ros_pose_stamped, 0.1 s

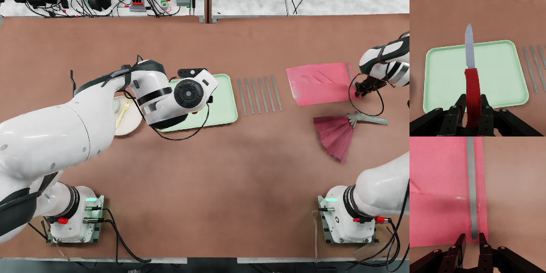R 496 -705 30, -1 -1 -100, 9 -100 1, 25. L 361 57 213, 46 0 -89, 1 -100 0, 27. Camera -97 12 1028, 36 1 -93, 0 -100 -1
right_pose: {position: {x: 0.4964, y: -0.7054, z: 0.0296}, orientation: {x: 0.999, y: 0.045, z: -0.004, w: 0.004}}
right_gripper: {position: 0.0246}
left_pose: {position: {x: 0.3614, y: 0.0566, z: 0.2127}, orientation: {x: -0.972, y: -0.003, z: -0.234, w: 0.001}}
left_gripper: {position: 0.0271}

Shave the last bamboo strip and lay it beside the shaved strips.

right_pose: {position: {x: 0.5062, y: -0.7075, z: 0.0153}, orientation: {x: 0.999, y: 0.041, z: -0.004, w: 0.008}}
right_gripper: {position: 0.0245}
left_pose: {position: {x: 0.3617, y: 0.0567, z: 0.2130}, orientation: {x: -0.972, y: -0.003, z: -0.234, w: 0.001}}
left_gripper: {position: 0.0000}
